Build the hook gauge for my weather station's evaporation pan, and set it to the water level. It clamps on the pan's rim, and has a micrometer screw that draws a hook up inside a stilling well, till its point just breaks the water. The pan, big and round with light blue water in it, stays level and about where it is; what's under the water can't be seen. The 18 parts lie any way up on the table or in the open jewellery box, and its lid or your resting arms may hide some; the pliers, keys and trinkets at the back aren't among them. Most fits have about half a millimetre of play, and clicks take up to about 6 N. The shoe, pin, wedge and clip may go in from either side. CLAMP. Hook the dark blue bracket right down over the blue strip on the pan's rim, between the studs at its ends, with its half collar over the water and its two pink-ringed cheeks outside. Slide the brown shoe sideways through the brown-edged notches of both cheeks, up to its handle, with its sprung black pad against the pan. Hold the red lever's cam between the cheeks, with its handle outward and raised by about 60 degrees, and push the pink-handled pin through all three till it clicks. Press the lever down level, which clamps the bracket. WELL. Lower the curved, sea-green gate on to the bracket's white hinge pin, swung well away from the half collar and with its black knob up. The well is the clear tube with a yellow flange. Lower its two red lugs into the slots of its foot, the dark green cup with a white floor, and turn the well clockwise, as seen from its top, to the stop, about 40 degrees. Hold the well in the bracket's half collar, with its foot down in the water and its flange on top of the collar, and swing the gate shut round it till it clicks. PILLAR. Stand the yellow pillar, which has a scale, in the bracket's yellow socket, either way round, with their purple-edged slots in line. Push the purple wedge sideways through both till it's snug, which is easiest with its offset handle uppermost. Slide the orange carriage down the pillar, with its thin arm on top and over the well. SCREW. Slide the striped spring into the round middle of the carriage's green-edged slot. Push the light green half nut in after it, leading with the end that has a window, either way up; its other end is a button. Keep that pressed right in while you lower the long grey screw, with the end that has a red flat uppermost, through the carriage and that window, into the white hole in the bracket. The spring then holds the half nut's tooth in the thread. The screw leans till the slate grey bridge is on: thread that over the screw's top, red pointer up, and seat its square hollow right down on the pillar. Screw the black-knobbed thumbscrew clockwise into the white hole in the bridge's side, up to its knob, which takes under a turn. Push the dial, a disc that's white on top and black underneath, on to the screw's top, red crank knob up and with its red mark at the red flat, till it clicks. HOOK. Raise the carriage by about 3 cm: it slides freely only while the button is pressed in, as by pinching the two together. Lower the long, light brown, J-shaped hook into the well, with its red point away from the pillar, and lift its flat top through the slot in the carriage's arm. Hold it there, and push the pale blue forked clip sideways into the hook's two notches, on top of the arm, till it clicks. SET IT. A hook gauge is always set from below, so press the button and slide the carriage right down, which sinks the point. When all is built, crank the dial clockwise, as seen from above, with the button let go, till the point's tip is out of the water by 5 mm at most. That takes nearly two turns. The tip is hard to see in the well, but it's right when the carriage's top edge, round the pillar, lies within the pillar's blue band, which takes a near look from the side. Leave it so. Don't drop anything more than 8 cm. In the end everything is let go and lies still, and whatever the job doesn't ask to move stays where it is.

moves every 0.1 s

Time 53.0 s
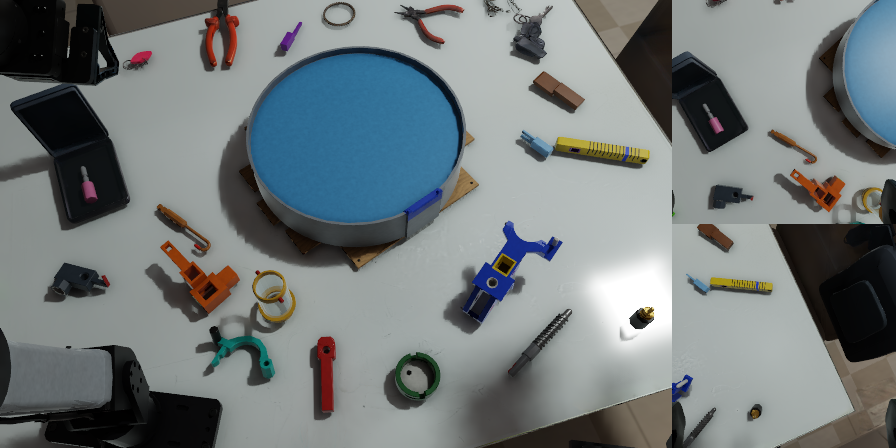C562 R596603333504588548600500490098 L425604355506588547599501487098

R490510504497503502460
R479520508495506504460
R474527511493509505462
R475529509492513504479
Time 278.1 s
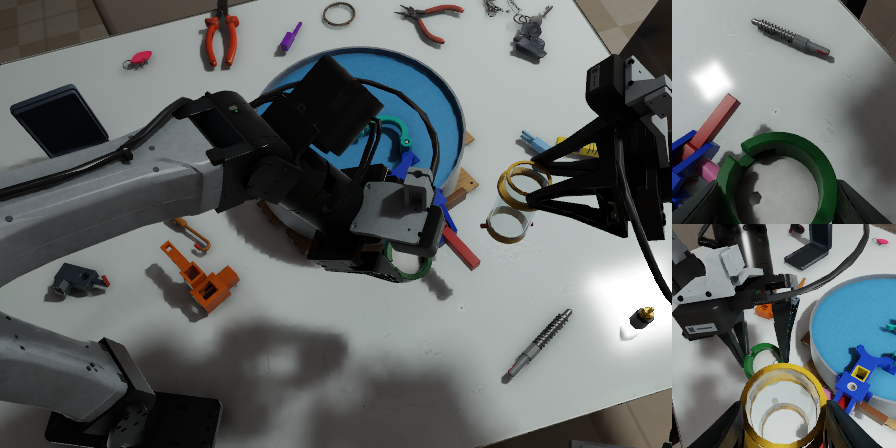C562 R535613322411543515521509597039 L509644320562577486466511407052

R502501489518489500490 L518487496490523482490
R501500492514492500490 L518494493492518485490
R502501495510494501490 L518498493493514487490
R502501494507495501490 L519501496493512489490
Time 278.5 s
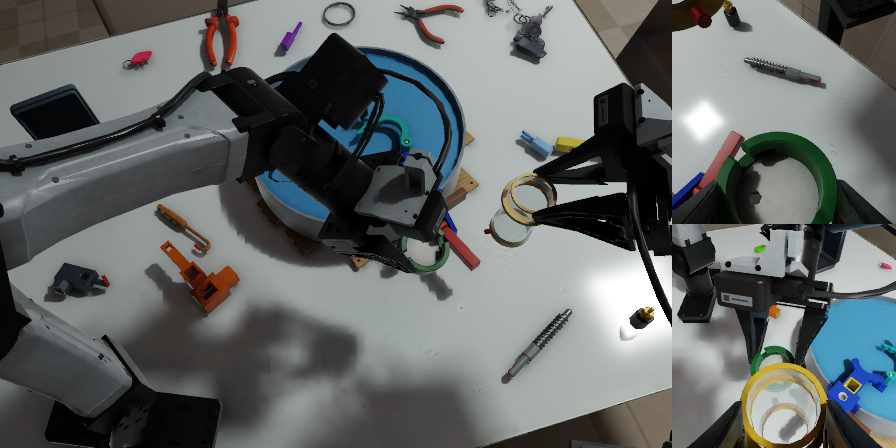C562 R535613319410542514512493599039 L513643320567569474454511412052

R502501496505496502490 L516501497493510491490
R501501496504497502490 L515500498494508491490
R501501497503498502490 L514500499494507491490
R501501497502498502490 L513501498494507492490
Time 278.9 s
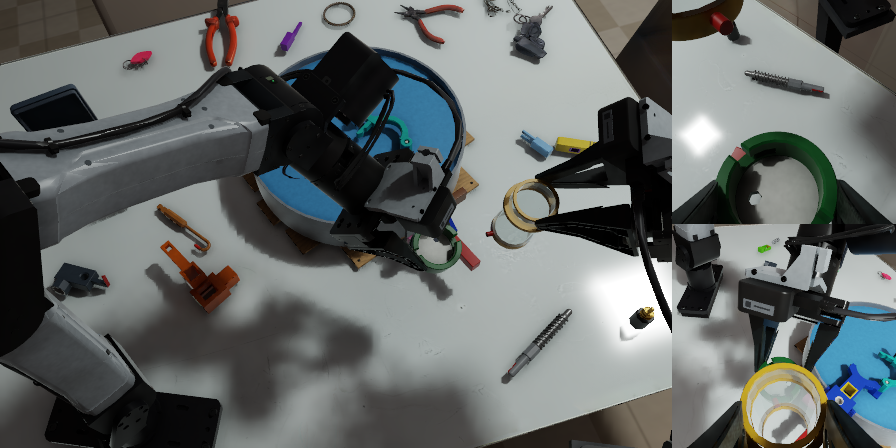C562 R535613317410541514509486599039 L517644321569566470451511414052

R502501497502498502490 L513501498494507493490
R502502498501498502490 L512500498494507493490
R501502499 L510499497495506493490
L507499496495505494490
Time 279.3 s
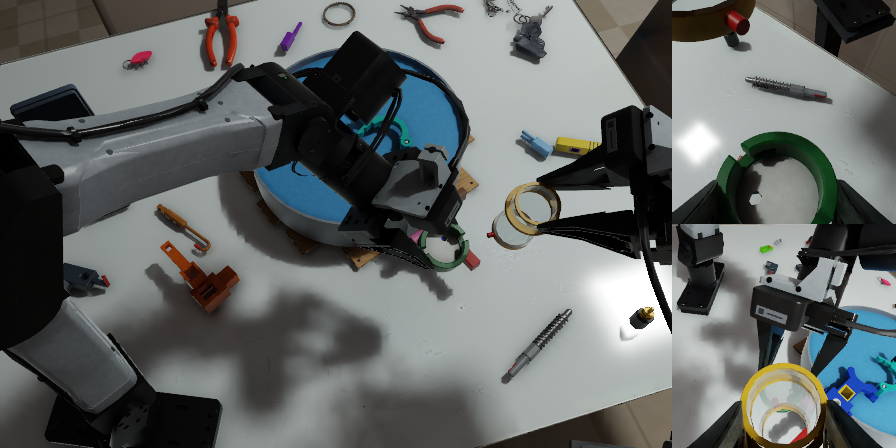C562 R535613316410541513507483598039 L518645322569565467449511415052

L506499496495505495490
L505499496495504495490
R501501500497500502490 L505499496495504495490
L504499496495504495490
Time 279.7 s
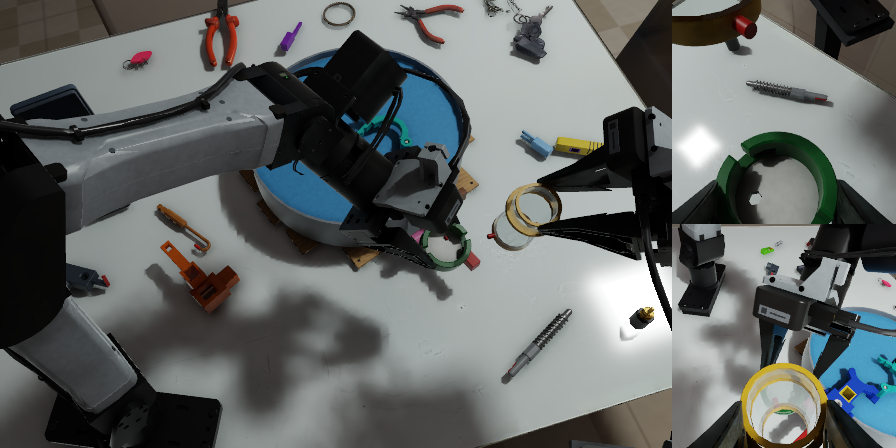C562 R536613316409540513507483598039 L519644322570563466448511415052

L504500496496504496490
R500501502 L503498496497503497490
R500502502 L503497497498502497490
L502497499
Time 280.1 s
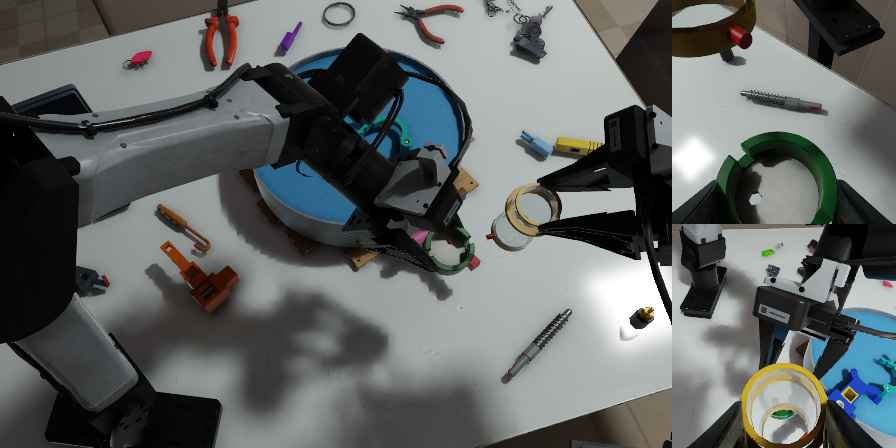C562 R536613316409539512507485599039 L520644321571560462446510416052

hold
hold
hold
hold
R496508501
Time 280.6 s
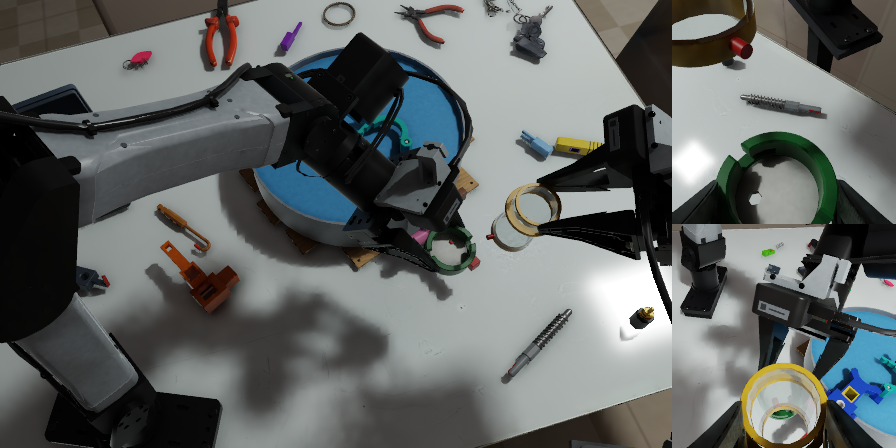C562 R536613317409539513507484599039 L520644321571559461446510416052

R493515502
R491519499498501499490
R492513496497501498490
R491507495497501498490
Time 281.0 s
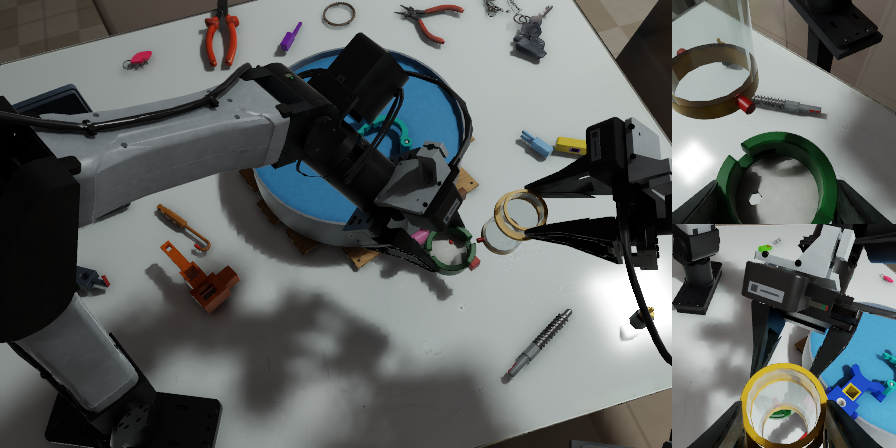C562 R534618318409539513508485599039 L520644321571559461446510416052

R490505497
R490506496
R491506496
R494504497
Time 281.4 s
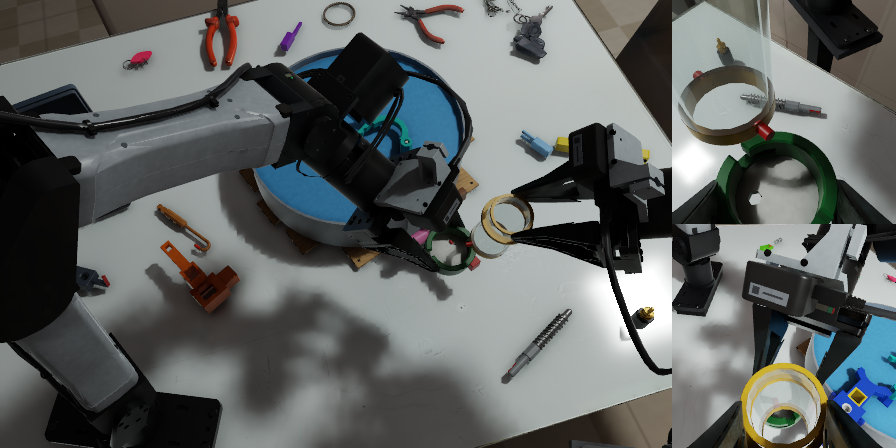C562 R531620318409539513508486599039 L520644321571559461446510416052

R493502498
R491501498
R490501498
R494501497
